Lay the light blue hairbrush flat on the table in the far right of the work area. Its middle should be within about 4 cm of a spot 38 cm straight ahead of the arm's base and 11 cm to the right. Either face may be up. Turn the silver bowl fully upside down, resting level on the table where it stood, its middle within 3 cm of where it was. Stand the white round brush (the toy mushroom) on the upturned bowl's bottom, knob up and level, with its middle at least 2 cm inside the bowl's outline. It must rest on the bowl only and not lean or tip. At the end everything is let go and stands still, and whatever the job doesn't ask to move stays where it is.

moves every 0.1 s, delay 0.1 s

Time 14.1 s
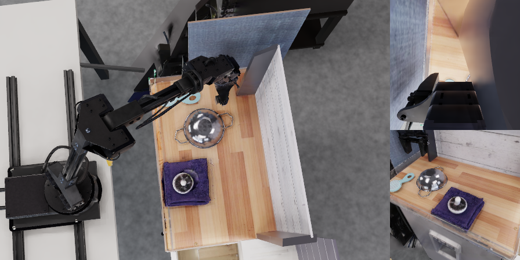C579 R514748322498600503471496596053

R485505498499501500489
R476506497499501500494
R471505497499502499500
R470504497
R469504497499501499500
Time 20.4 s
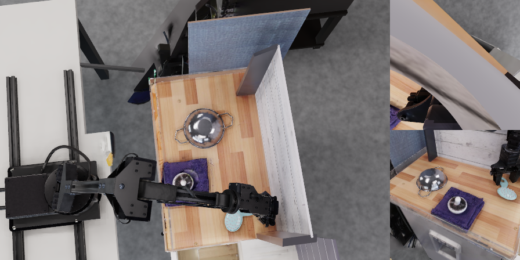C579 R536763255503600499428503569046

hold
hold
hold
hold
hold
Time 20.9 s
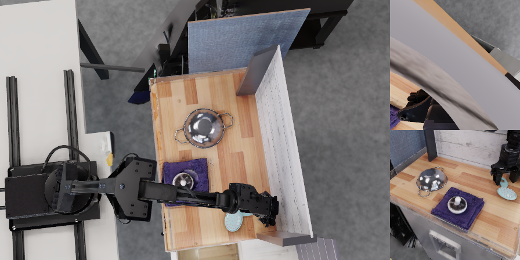C579 R536763255503600499428503569046

R500488500
R500476501
R493466505500501498488
R487460510500500497488
R470461519500500496493
R455471529500500496500
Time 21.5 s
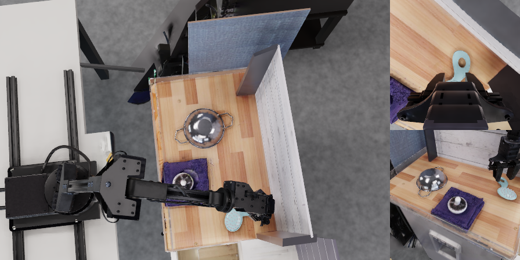C579 R527754257496600500428498569035

R449476533500500496500
R449475533500499495500
R458478528500499495500
R467481523500499495500
R484487513500499495500
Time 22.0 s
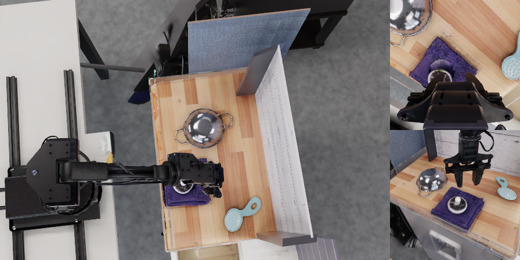C579 R502747270496600499428497569035

R496492506500499496500
R502494502500501496500
R502495502500501497500
R503494502500500497500
R503494501500500496500
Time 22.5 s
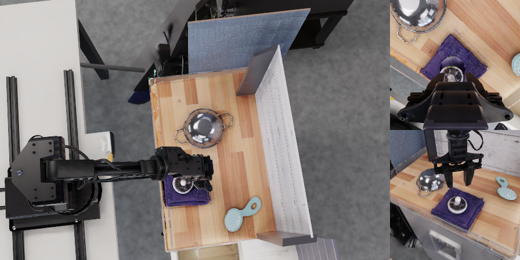C579 R501746272497600499427498568035

R502496501500500497500
R501497500
hold
hold
R494505496
R488510493
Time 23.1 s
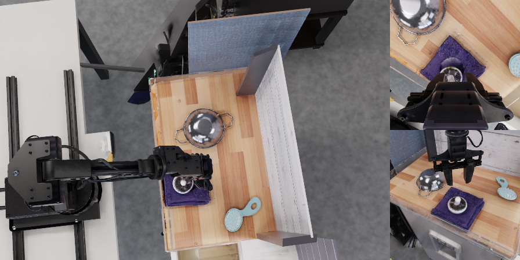C579 R501746272500600500427500569035

R485515490
R485517490
R490518491
R497517495
R499514497
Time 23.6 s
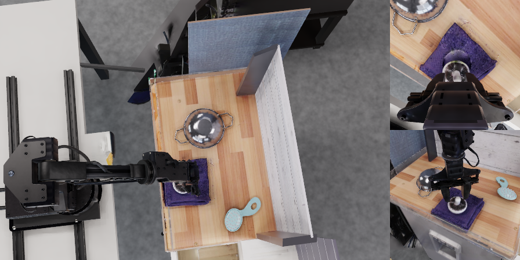C579 R496753270502600500428502569035

R498513497
R498508497
R498505497
R500503498500500501466
R499503498500500501466
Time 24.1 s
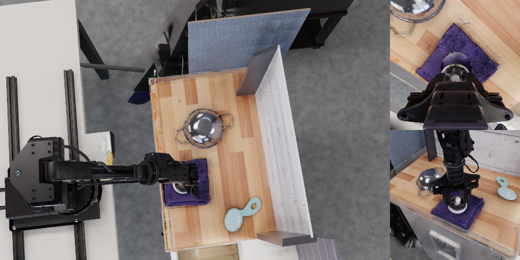C579 R496755270501600500427501569017

R499502497500500501480
R499502498500501501489
R499502498500500501489
R499501499500500501489
hold
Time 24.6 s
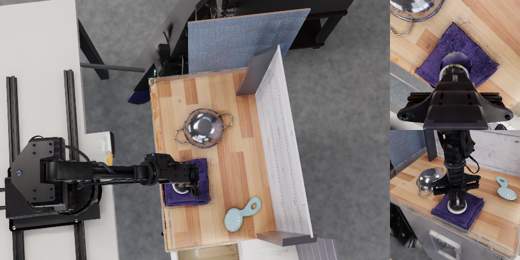C579 R496756269501600500427501569013

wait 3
R500493500
R500484501
R506471515
R513461529
R519469546500498496490
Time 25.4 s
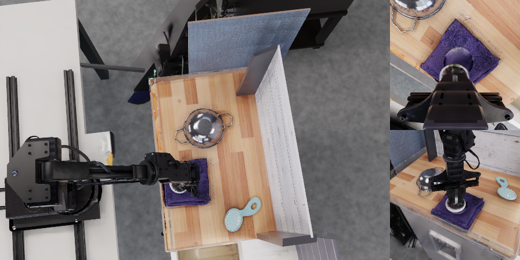C579 R496748272497600499429498571013

R520483556500497497490
R519492561500496499490
R518498561500496500490
R514504550500496500490
R509509537500497500490
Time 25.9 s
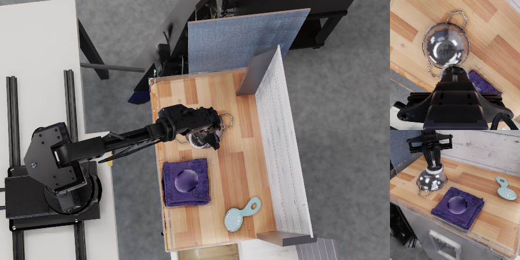C579 R507744298501600501428500570013

R502512519
R500511509
R499505504
R500501503
R501498504
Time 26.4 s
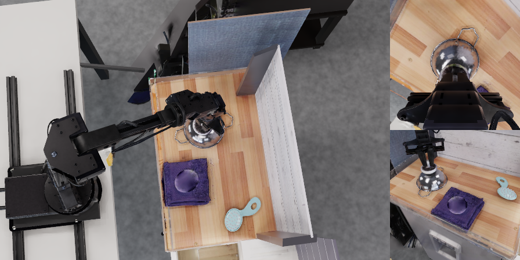C579 R507748302499600500428499569013

R500498504
R500504503
R500509503
R499507503500499499525
R498503502500499500525
R499500503500500500519
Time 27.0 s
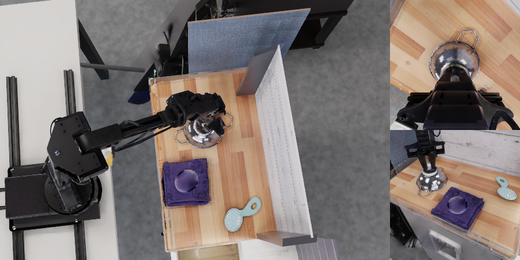C579 R508750302500600501428500569034

R499499503
R499499502
R499500502
R499500502
hold
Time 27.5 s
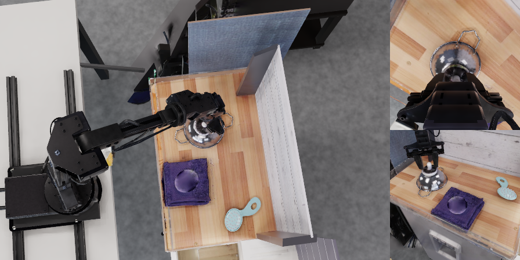C579 R507750303500600501428500569036

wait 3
R501492500
R500485499
R500476499
R501467499
R500469480
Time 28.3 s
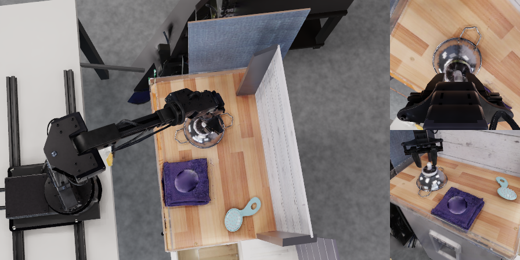C579 R506744303498600500428499569036

R497477461
R497483446
R496488440
R496489448
R496491459500503499500
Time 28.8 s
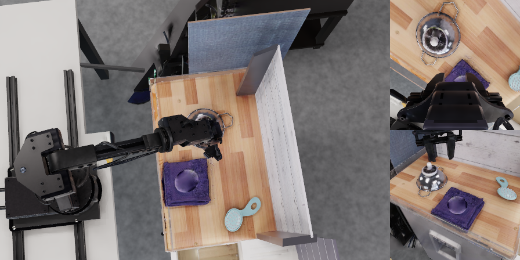C579 R505736281501600500427501568036

R497495476
R498497490
R499498496
R500498497
R499498497
R499498497
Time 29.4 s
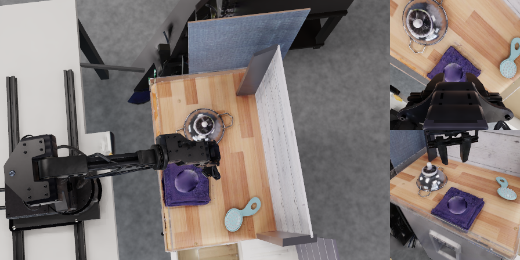C579 R505735277502600500428501569036

R499498498
hold
hold
hold
hold
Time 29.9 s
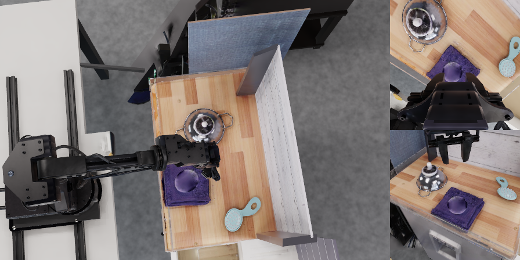C579 R505735276502600500428501569036

hold
hold
hold
hold
hold
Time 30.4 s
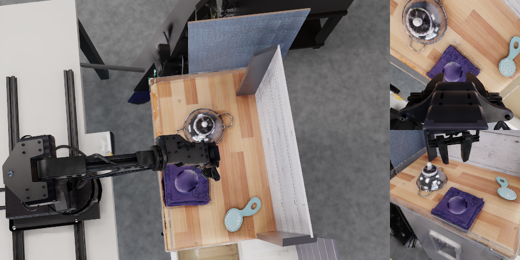C579 R505735276502600500428501569036

hold
hold
hold
hold
hold
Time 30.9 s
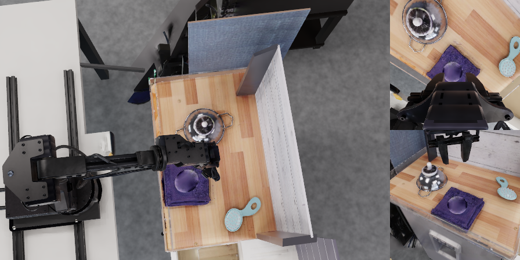C579 R505735276502600500428501569036

done
